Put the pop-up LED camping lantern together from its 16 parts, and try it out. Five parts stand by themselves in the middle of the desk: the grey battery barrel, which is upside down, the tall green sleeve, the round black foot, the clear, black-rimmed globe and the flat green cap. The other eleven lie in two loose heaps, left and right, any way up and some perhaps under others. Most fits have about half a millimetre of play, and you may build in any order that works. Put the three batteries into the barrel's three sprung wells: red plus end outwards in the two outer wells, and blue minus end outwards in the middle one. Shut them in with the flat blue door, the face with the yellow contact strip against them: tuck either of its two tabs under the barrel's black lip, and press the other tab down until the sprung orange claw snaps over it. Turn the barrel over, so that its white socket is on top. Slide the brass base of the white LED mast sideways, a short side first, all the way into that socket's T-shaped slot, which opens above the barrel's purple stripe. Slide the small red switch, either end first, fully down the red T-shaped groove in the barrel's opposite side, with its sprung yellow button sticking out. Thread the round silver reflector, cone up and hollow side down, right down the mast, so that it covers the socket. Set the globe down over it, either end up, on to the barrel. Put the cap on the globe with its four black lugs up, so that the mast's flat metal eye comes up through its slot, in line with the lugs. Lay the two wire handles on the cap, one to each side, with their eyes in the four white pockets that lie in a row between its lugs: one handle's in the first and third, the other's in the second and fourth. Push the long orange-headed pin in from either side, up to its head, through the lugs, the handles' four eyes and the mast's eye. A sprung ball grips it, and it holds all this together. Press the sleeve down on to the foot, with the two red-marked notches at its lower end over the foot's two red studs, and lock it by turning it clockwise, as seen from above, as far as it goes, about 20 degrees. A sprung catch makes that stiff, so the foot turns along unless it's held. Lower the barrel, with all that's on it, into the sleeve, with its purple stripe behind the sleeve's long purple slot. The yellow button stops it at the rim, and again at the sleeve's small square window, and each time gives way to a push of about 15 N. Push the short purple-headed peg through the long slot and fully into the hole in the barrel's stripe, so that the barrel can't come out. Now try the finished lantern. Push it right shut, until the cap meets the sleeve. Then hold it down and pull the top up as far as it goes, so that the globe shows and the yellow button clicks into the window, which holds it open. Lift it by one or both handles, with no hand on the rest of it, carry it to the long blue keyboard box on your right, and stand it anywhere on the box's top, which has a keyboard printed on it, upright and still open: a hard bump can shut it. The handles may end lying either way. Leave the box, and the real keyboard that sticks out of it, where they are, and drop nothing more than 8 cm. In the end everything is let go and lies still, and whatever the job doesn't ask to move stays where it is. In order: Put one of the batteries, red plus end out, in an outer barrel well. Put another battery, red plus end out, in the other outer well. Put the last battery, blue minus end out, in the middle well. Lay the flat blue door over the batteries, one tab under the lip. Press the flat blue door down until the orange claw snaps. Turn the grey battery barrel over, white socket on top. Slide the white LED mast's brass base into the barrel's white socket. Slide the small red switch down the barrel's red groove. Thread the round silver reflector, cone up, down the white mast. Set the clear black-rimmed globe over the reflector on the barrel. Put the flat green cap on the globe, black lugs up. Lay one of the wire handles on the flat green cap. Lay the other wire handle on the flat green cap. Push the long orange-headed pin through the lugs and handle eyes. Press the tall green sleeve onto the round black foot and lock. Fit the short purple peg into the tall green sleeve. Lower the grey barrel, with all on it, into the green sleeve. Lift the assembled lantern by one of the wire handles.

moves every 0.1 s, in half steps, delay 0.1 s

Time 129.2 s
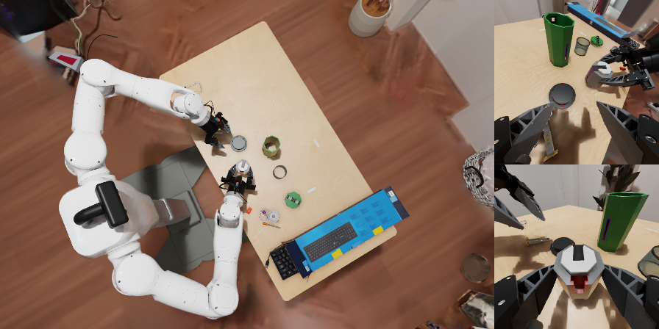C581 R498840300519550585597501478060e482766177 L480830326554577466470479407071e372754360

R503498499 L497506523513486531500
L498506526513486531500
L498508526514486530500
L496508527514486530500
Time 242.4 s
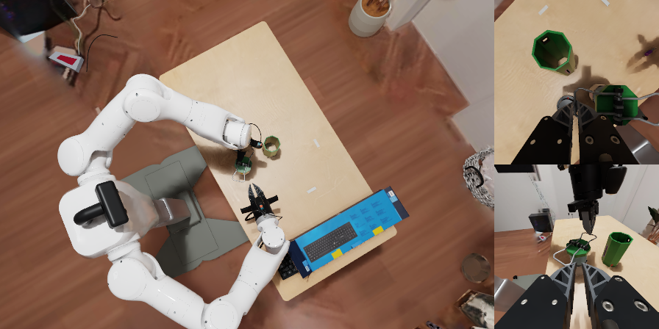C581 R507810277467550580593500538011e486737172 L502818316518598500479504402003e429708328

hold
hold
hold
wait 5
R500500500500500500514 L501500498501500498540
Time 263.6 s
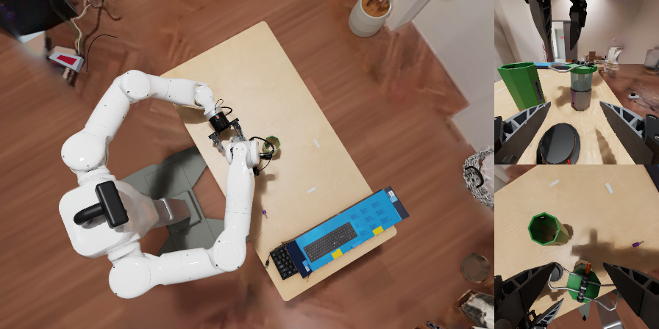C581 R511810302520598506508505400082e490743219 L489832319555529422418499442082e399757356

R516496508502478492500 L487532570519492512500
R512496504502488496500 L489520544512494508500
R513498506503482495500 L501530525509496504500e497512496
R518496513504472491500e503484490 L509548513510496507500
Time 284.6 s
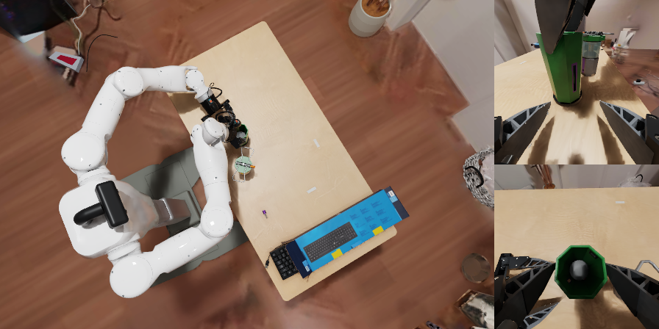C581 R493821334544586526553499415078e480750241 L479840341555546430422500438082e392755358

R510438489498490499500e518452482 L491394496514516494500
R517456475494482499500 L492410494512514495500
R517470466492480503500 L488424492511514496500
R513478479495488502500 L494450495508510497500
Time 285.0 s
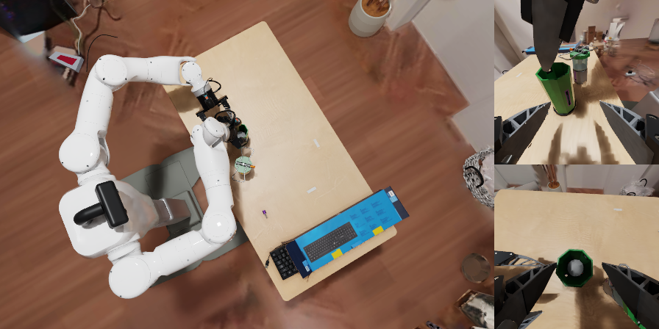C581 R494812331541587527560497420078e483743238 L475823340548551429415507447082e384744361

R513480479496488500500 L494450495508510497500
R511480474493480501500e515468470 L488440492510512498500e468484502
R517474466492478503500e517464462 L492422494511514496500e465482503
R516482477496488500500 L498446495506508496500
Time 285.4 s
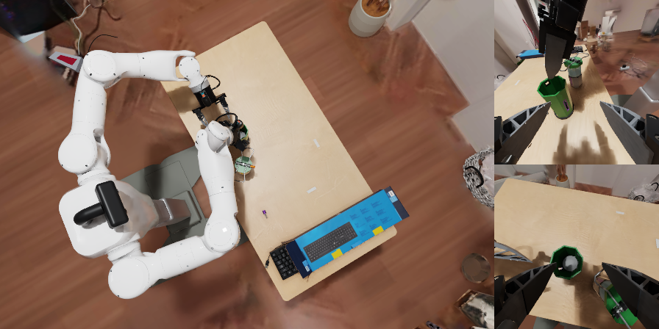C581 R496808326536589528570494429078e486739232 L473812339543556429411510455082e379739362

R515488474496488500500 L496448494506508496500
R513486466492482503500 L488440492510512498500
R521482457492480503500 L492422494512514495500
R513488473496488500500 L497448496507510495500
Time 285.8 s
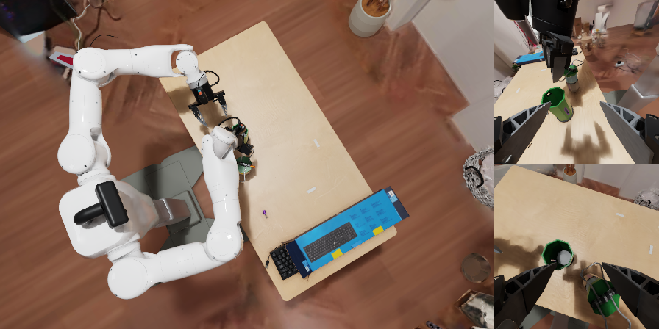C581 R498805320531591528578492438078e488735226 L471800338538559429408514462082e375736362

R516492468496488500500 L496450496508510497500
R518494455493480501500 L489440490512512499500
R529494443490480502500 L493420487513514496500
R518496464495488502500 L497448492509510496500
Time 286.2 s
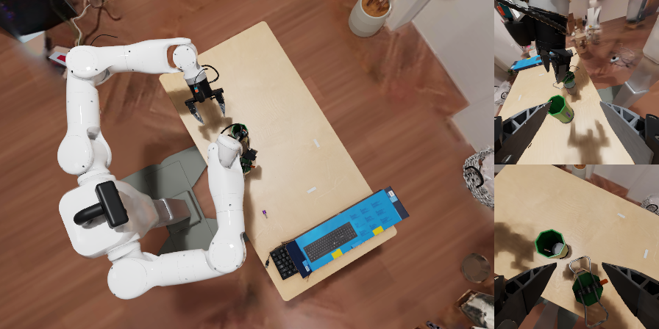C581 R500804312526593527586491449078e490734218 L469789337533564430406517470082e373732362

R521500459496488500500 L501454485509512496500
R522504442493480501500 L497448474514518498500
R529506429492480503500e505480440 L503432468518522496500
R526510430492480503500e502480443 L508442462516520495500
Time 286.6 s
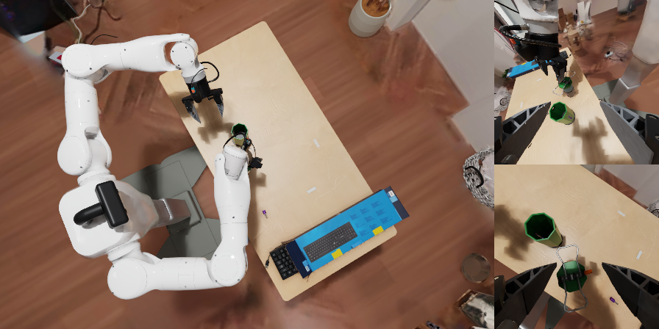C581 R504805303521594525592490461078e492733210 L468779334527568432404520482082e373729362

R531512428491482500500 L513454457516520495500
R530516428492482503500 L513460453517522497500
R521508453494490499500e491448478 L509474469513514497500
R522510451494490499500 L513482464511514496500
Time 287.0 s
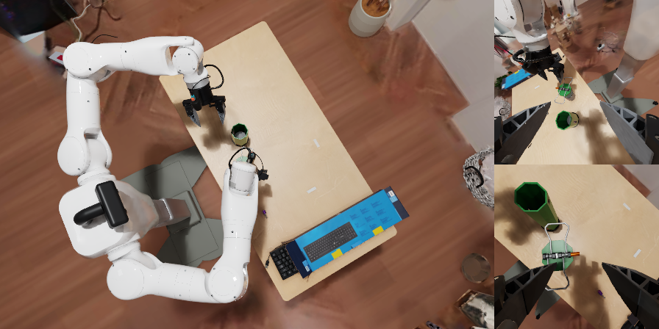C581 R509807290516596523596490474078e491727200 L470770326520575437403524497082e378724361

R519516445493482501500 L519486453514516498500
R530522428490482502500e492480462 L523482440517520497500
R518512455493490501500e492472485 L514488462511514496500
R520516456493488501500 L517494462511514496500
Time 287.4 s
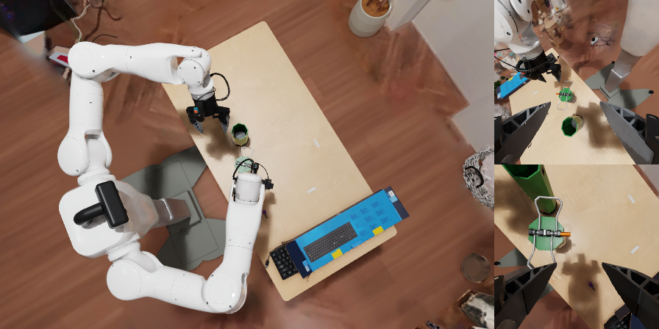C581 R512811279512597520599490486078e490722195 L473767317515580442404525509082e385719359

R521524448493480501500 L525498450515518496500
R527528437490480502500 L527496437517522497500e555460474
R526532439490478502500e491470500 L528504440517522497500e557458471
R525538441490476502500e493468510 L530510444520524496500
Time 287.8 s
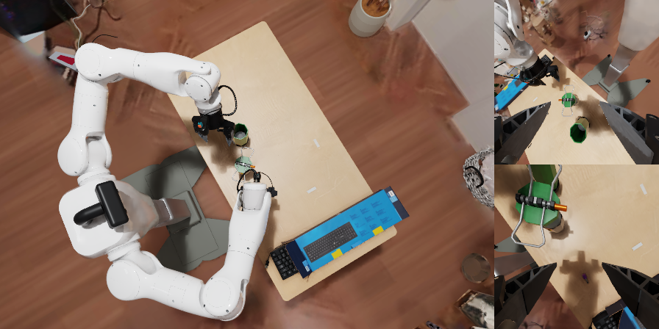C581 R515816269508598516600492501078e489719192 L477766308510585448406525524082e394715356

R521534448488480501500 L527512455517520497500
R519538453488478501500 L527520460517520497500
R520546456488472501500 L530530462520524496500
R516538463490482502500 L522526469515520496500
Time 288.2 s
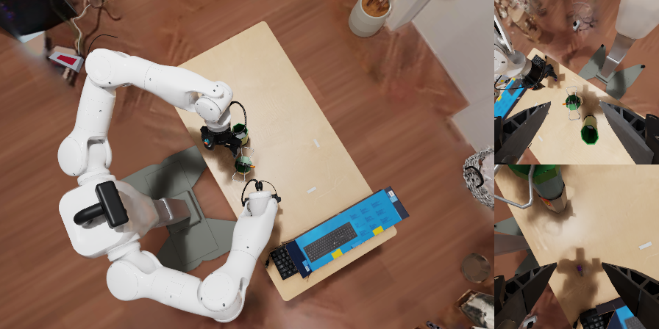C581 R519824260504599510598494519078e489716195 L483770299504591458411523540082e404710350

R513542466489482504500 L522534478515520496500e539482466
R517550462489472504500 L527546482520524496500e547482459
R513542466490480502500 L519538485516518499500
R509542478493490501500 L519544494514516498500
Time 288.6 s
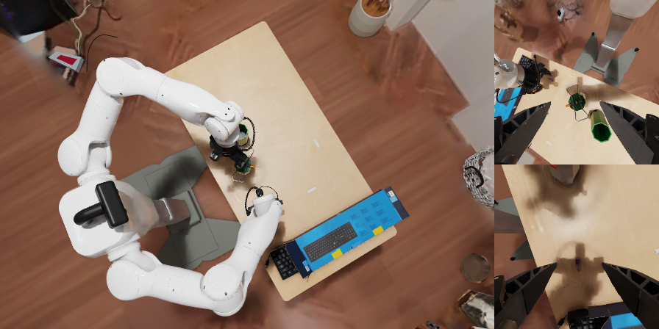C581 R522833252501600503594498535078e490719199 L488777295501595469419519556082e413707343

R507552486496488500500 L524562501520522496500
R504546484497492501500 L515554496516518499500
R502520492 L515554501513518500500
R504502500 L521562508517522497500e534508472
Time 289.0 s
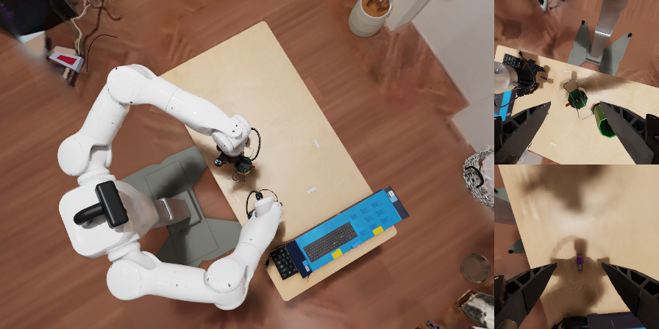C581 R522841249500600501591500541078e491723201 L492786295500598480428514568082e420708338

L515564505514518498500e532510471
L514560507516518499500
L518560509516518499500
L514556503513518500500
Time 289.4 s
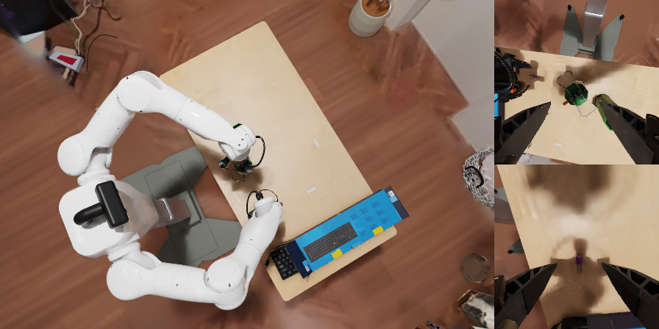C581 R523841249500600501591500541078e491723201 L495798297500600491438507578082e426710334

L510540503509512500500
L504532500504506500500
L503530499503504499500
L503530499
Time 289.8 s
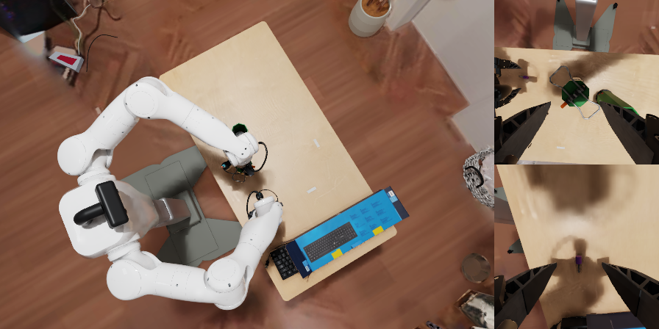C581 R523841249500600501591500541078e491723201 L497805298500600497444502583082e430713331

L501524498502504501500
L501520498
L502518496503504499500
L503518499
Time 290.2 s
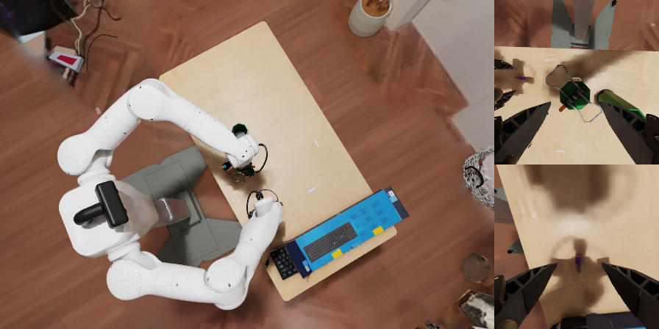C581 R523841249500600501591499541078e491723201 L498809298500600498445501584082e431715330

L501518498
L501516498
L501510498
L499504497
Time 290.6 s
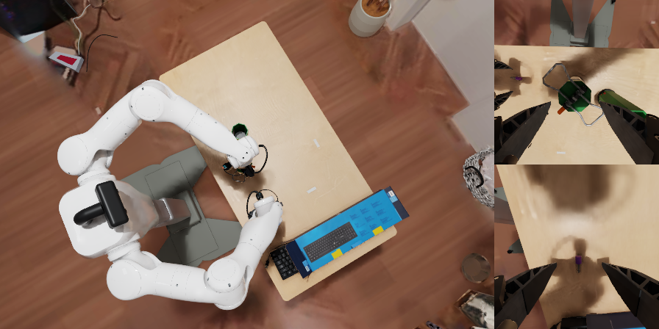C581 R523841249500600501591499541078e491723201 L498812298500600499446501584082e432717330

L499502497
L499502497
L501502498
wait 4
R500500500500500500460 L500516500
R500500500500500500460 L502532501
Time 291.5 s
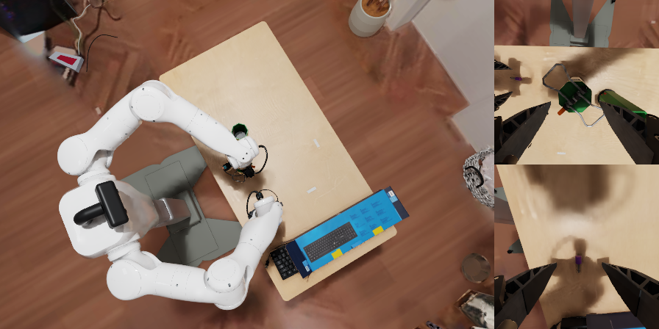C581 R523841250500600501591499541071e491723201 L498813298500600499446501584082e432717330

R500516500500500500464 L499534502
R500530500498500499483 L499526502
R496528498497500501494 L500516500502498501500
R497522501 L500516500
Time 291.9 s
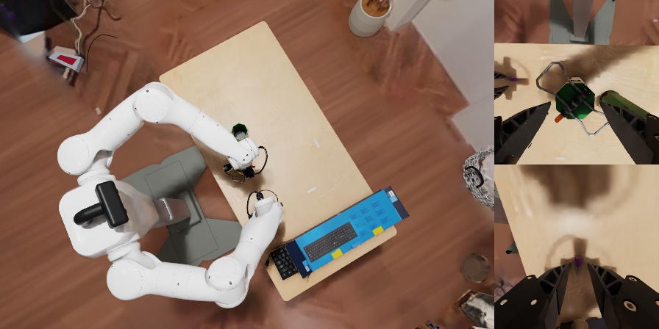C581 R523844249501600500591499541030e491725202 L498818298500600499446501584082e433720330

R499520502 L500514500
R496520503 L499514502
R497512501 L499510502
R497510501 L499506502
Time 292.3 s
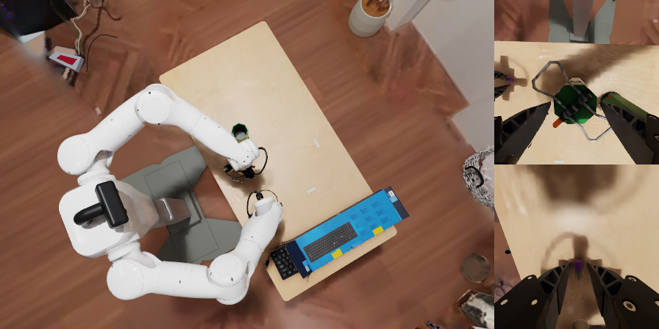C581 R523848249500600500591500541030e492728203 L498821298500600500446500584082e434721329

R499514502
R496516503
R496512503
R496506503
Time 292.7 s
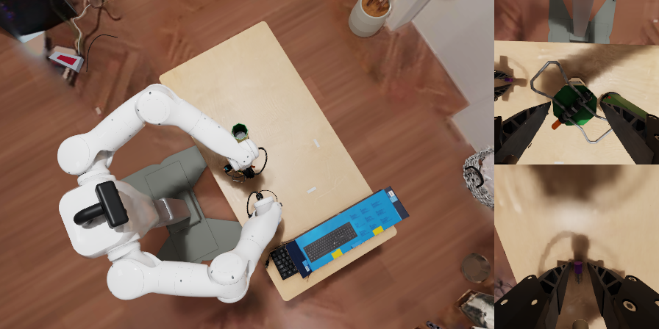C581 R523850249500600500591500541030e492730204 L498821298500600500446500584082e434722329

hold
hold
hold
hold
hold
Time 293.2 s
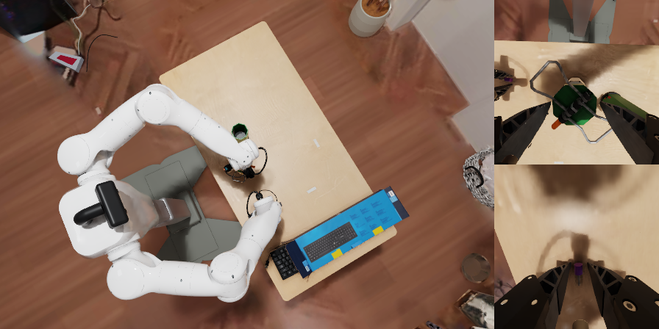C581 R523851249500600500591500541030e492730204 L498821298500600500446500584082e434722329

R500500500500500500471 L500500500500500500473
R500500500500500500471 L500500500500500500473
R500500500500500500484 L500500500500500500483
R500500500500500500489 L500500500500500500487
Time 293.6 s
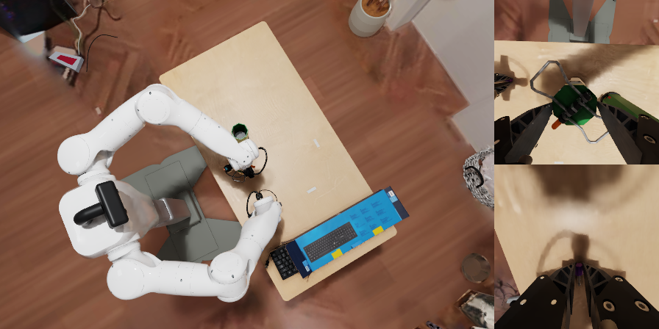C581 R523851249500600500591500541012e492730204 L498821298500600500446500584070e434722329

R500500500500500500489 L500500500500500500487
R500500500500500500489 L500500500500500500487
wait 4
R500470500 L500470500
R497440501 L500442500
R479442514512492490490 L504420504499490497490
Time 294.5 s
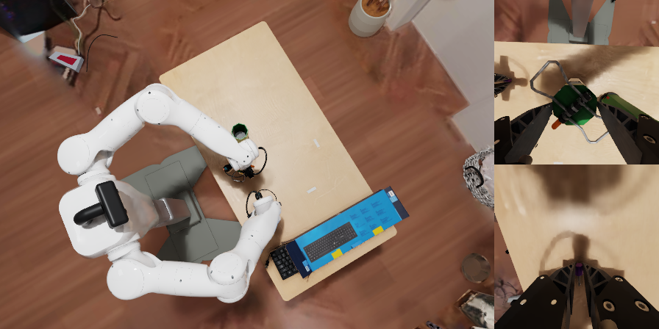C581 R522848250500600500591500541012e492728203 L497819299499600500446499584070e433720329

R455464522520486483490 L506416510499480497490
R450482515514488489490 L504438509499482497490
R452482521517486488490e494496450 L505440512499478497490
R447482529522484482490e493504443 L501432516501470498490
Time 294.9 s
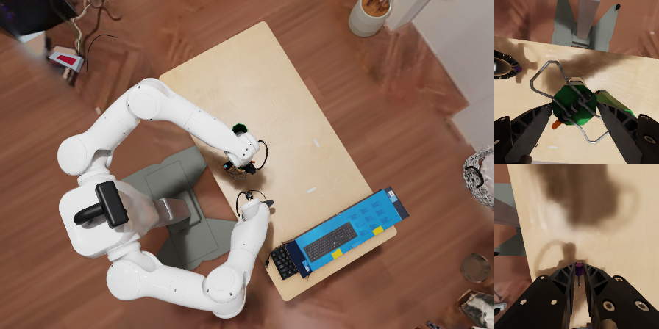C581 R516841254509599511587486548012e490722195 L497806300499600500436499577070e430714330

R452488521516490490490 L505446512499478497490
R454488524513488491490 L505448512499480497490
R455484536519486485490 L499444515498472499490
R453488530517488488490 L504446515500478496490
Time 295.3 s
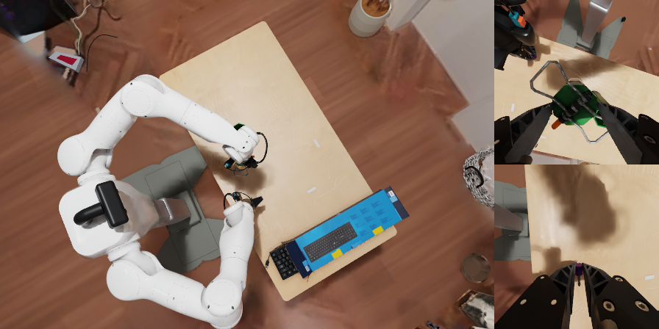C581 R507838260518595525580471553012e489722188 L497797303498600500423499564070e428710331

R456490534514488489490 L505452516500480496490
R455490545515488487490 L501454516500476500490
R446490549517486488490e506530501 L502450519499476497490e484468492
R449490553515486487490e508534506 L503452521499476497490e481464493
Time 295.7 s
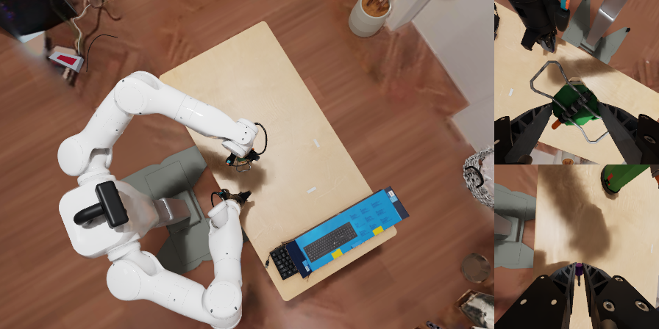C581 R498835268524589538572457555012e489725187 L496789306499600500414499550070e425706332

R452490556514490489490 L500456527501476498490
R453490562514488489490 L500460527501476498490
R467496539510492494490 L500470518501484498490
R470496538508492493490 L501472521499484497490
